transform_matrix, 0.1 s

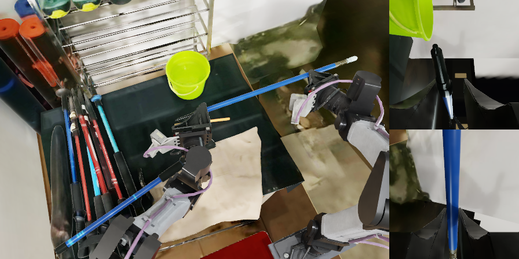R 410 -498 157, 92 16 -35, 36 -1 93, 14. L 425 -153 162, 97 -25 0, 0 0 100, 33. Camera 68 17 886, 39 -16 -91, -39 -92 0
right matrix: -0.146 0.361 0.921 0.410 0.987 -0.012 0.161 -0.498 0.069 0.932 -0.355 0.157; gripper: 0.014
left matrix: 0.245 0.004 0.969 0.425 0.969 -0.001 -0.245 -0.153 0.000 1.000 -0.004 0.162; gripper: 0.033

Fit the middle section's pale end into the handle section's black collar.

right gripper: 0.000
left matrix: 0.248 0.014 0.969 0.429 0.969 -0.016 -0.248 -0.144 0.012 1.000 -0.018 0.158
